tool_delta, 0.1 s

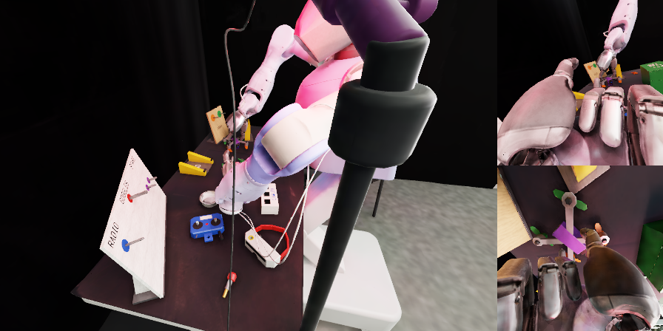R -75 547 1085, -11 94 33, 94 0 34, 55, tips -57 -57 201, -55 -124 203, -28 -74 101, -8 -76 93, 11 -84 84. L -67 441 735, -1 -58 82, 31 78 55, 52, tips -53 65 197, -52 129 197, -28 79 96, -7 80 91, 13 87 82. Camera 597, 0 55 83, 100 0 0

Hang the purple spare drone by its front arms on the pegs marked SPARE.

R499500509500500500499i500500500 L500500500500500500499i500500500
